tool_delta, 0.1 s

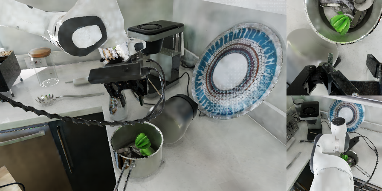R -44 364 534, 20 98 5, -96 19 18, 61. Camera 550, -1 53 85, 100 2 0

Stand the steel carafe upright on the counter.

R457495509501518459483
